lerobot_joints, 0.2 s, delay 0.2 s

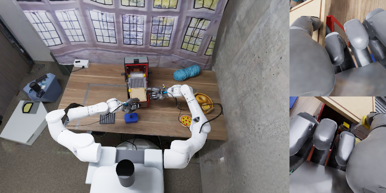R joints -10 -44 -40 -81 108 -66 -18, 582 -51 202, 5 100 0, 0 0 100, 25, tips -43 -148 235, -43 -183 236, -15 -137 142, 7 -135 145, 23 -142 130. L joints -9 65 89 -135 -143 -9 54, 494 -1 201, 51 -85 -9, -14 2 -99, 3, tips -31 157 225, -32 170 226, -12 139 145, 10 140 147, 28 145 133. Camera -161 -49 1350, 52 0 -86, 4 -100 2
{"right_j1.pos": -10.4, "right_j2.pos": -44.3, "right_j3.pos": -39.6, "right_j4.pos": -80.9, "right_j5.pos": 107.8, "right_j6.pos": -65.6, "right_j7.pos": -18.4, "right_grip.pos": 26, "right_thumb_x.pos": -43.4, "right_thumb_y.pos": -147.6, "right_thumb_z.pos": 234.8, "right_index_x.pos": -42.5, "right_index_y.pos": -182.8, "right_index_z.pos": 236.2, "right_middle_x.pos": -14.6, "right_middle_y.pos": -136.7, "right_middle_z.pos": 142.3, "right_ring_x.pos": 7.4, "right_ring_y.pos": -135.4, "right_ring_z.pos": 145.0, "right_little_x.pos": 23.1, "right_little_y.pos": -141.6, "right_little_z.pos": 129.7, "left_j1.pos": -9.0, "left_j2.pos": 65.2, "left_j3.pos": 88.9, "left_j4.pos": -135.2, "left_j5.pos": -142.9, "left_j6.pos": -8.8, "left_j7.pos": 54.2, "left_grip.pos": 3, "left_thumb_x.pos": -31.4, "left_thumb_y.pos": 157.3, "left_thumb_z.pos": 224.7, "left_index_x.pos": -32.1, "left_index_y.pos": 170.0, "left_index_z.pos": 226.1, "left_middle_x.pos": -12.2, "left_middle_y.pos": 139.1, "left_middle_z.pos": 144.7, "left_ring_x.pos": 10.2, "left_ring_y.pos": 140.3, "left_ring_z.pos": 146.7, "left_little_x.pos": 28.3, "left_little_y.pos": 144.8, "left_little_z.pos": 133.3}

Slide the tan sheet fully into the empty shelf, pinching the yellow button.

{"right_j1.pos": -10.4, "right_j2.pos": -44.3, "right_j3.pos": -39.6, "right_j4.pos": -80.9, "right_j5.pos": 107.8, "right_j6.pos": -65.6, "right_j7.pos": -18.4, "right_grip.pos": 0, "right_thumb_x.pos": -43.3, "right_thumb_y.pos": -147.6, "right_thumb_z.pos": 234.8, "right_index_x.pos": -42.4, "right_index_y.pos": -182.6, "right_index_z.pos": 236.2, "right_middle_x.pos": -14.6, "right_middle_y.pos": -136.7, "right_middle_z.pos": 142.3, "right_ring_x.pos": 7.4, "right_ring_y.pos": -135.4, "right_ring_z.pos": 145.0, "right_little_x.pos": 23.1, "right_little_y.pos": -141.6, "right_little_z.pos": 129.7, "left_j1.pos": -14.6, "left_j2.pos": 61.7, "left_j3.pos": 91.7, "left_j4.pos": -125.5, "left_j5.pos": -146.3, "left_j6.pos": -3.8, "left_j7.pos": 51.0, "left_grip.pos": 0, "left_thumb_x.pos": -31.6, "left_thumb_y.pos": 157.1, "left_thumb_z.pos": 224.9, "left_index_x.pos": -32.0, "left_index_y.pos": 169.8, "left_index_z.pos": 226.0, "left_middle_x.pos": -12.3, "left_middle_y.pos": 139.2, "left_middle_z.pos": 144.7, "left_ring_x.pos": 10.2, "left_ring_y.pos": 140.3, "left_ring_z.pos": 146.7, "left_little_x.pos": 28.3, "left_little_y.pos": 144.8, "left_little_z.pos": 133.3}
